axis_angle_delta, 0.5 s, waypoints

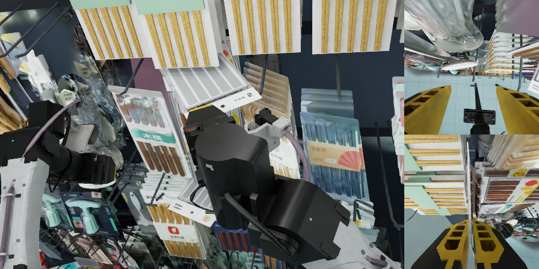R 189 -46 1356, 91 42 -1, -1 -1 -100, 3. L 273 276 1112, 49 2 -87, 2 -100 -1, 73. Camera -248 -204 1743, 69 26 -67, 19 -96 -18

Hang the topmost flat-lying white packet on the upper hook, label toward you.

right position: -13.1 2.4 0.4; rotation: 0.33 0.02 0.94 32.3; gripper: 0.0
left position: 0.0 0.0 0.0; gripper: 4.5
